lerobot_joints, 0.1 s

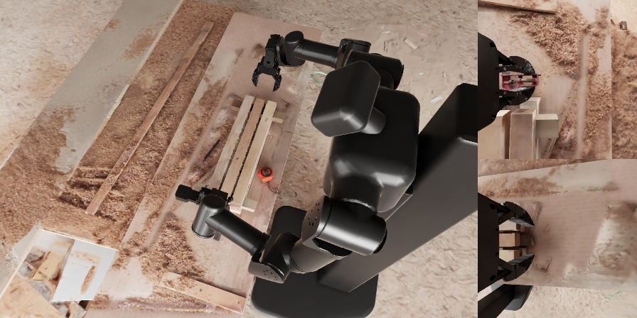R joints -3 -50 -3 -70 -138 17 -73, 357 -566 104, 6 0 -100, -100 1 -6, 76. L joints -18 4 -17 -80 62 69 57, 415 101 34, 22 2 -98, 2 -100 -1, 34. Camera 145 522 1329, 15 -48 -86, -95 -30 0
{"right_j1.pos": -3.0, "right_j2.pos": -49.9, "right_j3.pos": -3.0, "right_j4.pos": -69.5, "right_j5.pos": -137.7, "right_j6.pos": 16.8, "right_j7.pos": -73.1, "right_grip.pos": 72, "left_j1.pos": -17.6, "left_j2.pos": 4.4, "left_j3.pos": -17.4, "left_j4.pos": -79.8, "left_j5.pos": 61.6, "left_j6.pos": 69.1, "left_j7.pos": 57.0, "left_grip.pos": 32}

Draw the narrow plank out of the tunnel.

{"right_j1.pos": -5.5, "right_j2.pos": -48.0, "right_j3.pos": -0.3, "right_j4.pos": -66.0, "right_j5.pos": -136.4, "right_j6.pos": 17.4, "right_j7.pos": -71.2, "right_grip.pos": 71, "left_j1.pos": -17.1, "left_j2.pos": 7.6, "left_j3.pos": -16.3, "left_j4.pos": -81.4, "left_j5.pos": 62.5, "left_j6.pos": 70.4, "left_j7.pos": 55.5, "left_grip.pos": 0}
